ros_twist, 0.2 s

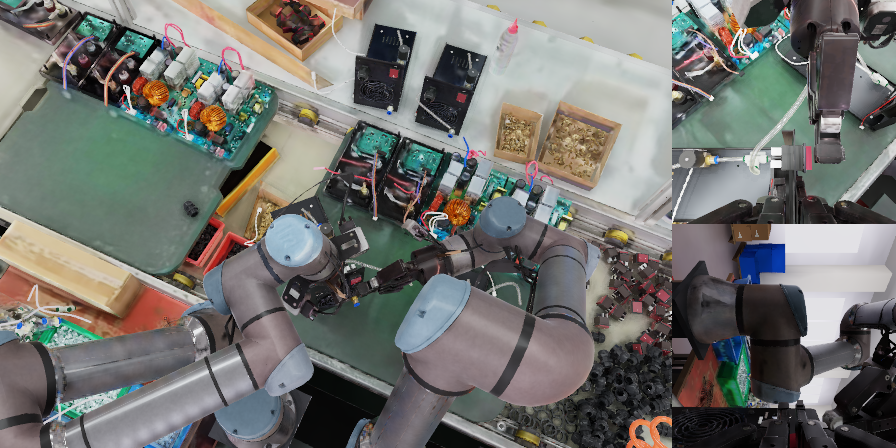R 286 95 320, -70 71 0, 1 1 100, 7. L 282 147 342, 21 -15 -97, -70 -72 -4, 9. Camera -61 -2 1487, 36 16 -92, 41 -91 0

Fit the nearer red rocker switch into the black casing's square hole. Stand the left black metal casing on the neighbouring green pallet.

right_twist: {linear: {x: 0.024, y: 0.021, z: 0.001}, angular: {x: 0.00, y: 0.00, z: 0.00}}
right_gripper: {position: 0.007}
left_twist: {linear: {x: 0.000, y: 0.000, z: 0.000}, angular: {x: 0.00, y: 0.00, z: 0.00}}
left_gripper: {position: 0.000}
